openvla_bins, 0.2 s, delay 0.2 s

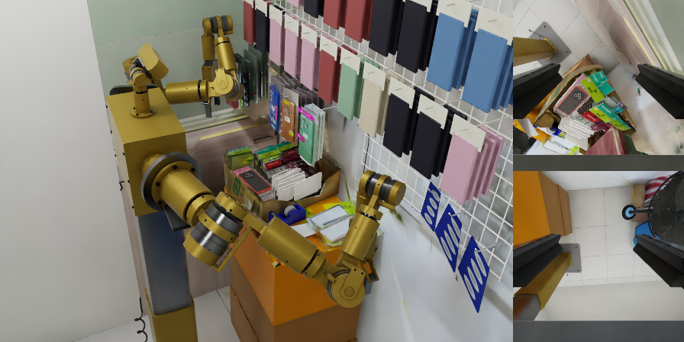R 303 335 1586, 3 82 57, 37 52 -77, 90. L -181 -248 2213, 1 80 60, 27 -58 77, 91. Camera 1348, 0 -83 -56

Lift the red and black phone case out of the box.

128 128 128 128 128 128 253 128 129 144 150 114 114 255
